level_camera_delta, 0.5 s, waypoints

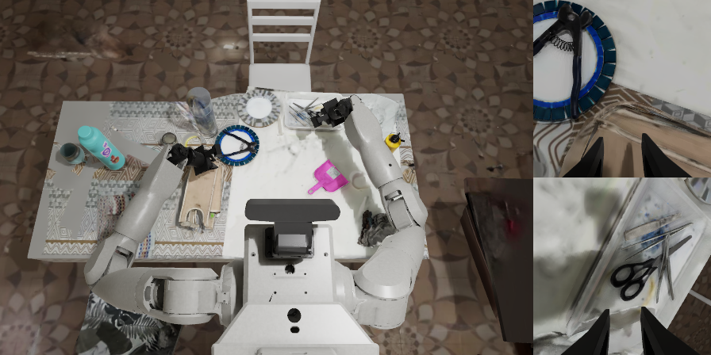R 257 1279 732, -28 92 29, -43 -39 81, 24. L -198 1286 520, 52 84 17, 27 2 -96, 30. Camera 1409, 1 94 34, 100 -1 0

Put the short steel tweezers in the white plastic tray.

done
